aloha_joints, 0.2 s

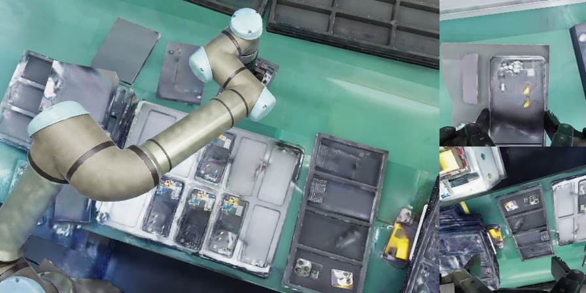R joints 45 -127 110 -94 -71 -42, 374 -327 422, 47 0 -88, -2 100 -1, 88. L joints 76 -39 58 -110 -90 -23, 808 210 32, -1 1 -100, -17 99 1, 69. Camera 295 -78 1383, 22 15 -96, 58 -82 0
[1.330, -0.674, 1.014, -1.914, -1.574, -0.395, 0.79, 0.791, -2.208, 1.914, -1.646, -1.239, -0.727, 1.00]

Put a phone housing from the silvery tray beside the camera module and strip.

[1.328, -0.669, 1.017, -1.922, -1.573, -0.396, 0.77, 0.791, -2.208, 1.914, -1.646, -1.239, -0.727, 1.00]
